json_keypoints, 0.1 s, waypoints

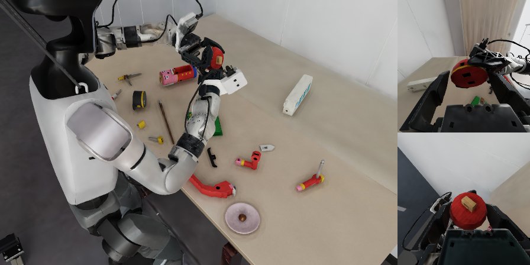R 370 33 220, 61 72 33, 52 -4 -85, 62. L 365 33 219, 25 -97 -8, -96 -24 -13, 72. Camera -66 -547 624, 40 61 -69, 83 -56 0
{"right": {"points": [297.4, -54.0, 180.1, 348.9, 34.4, 255.0, 391.5, 30.9, 184.9]}, "left": {"points": [335.7, 148.5, 229.1, 321.2, 21.9, 213.5, 409.6, 43.5, 225.1]}}

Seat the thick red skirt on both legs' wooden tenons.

{"right": {"points": [298.6, -55.6, 179.7, 353.1, 31.8, 250.2, 389.1, 29.5, 191.7]}, "left": {"points": [332.0, 161.5, 231.5, 317.5, 34.8, 214.3, 406.4, 56.8, 226.2]}}
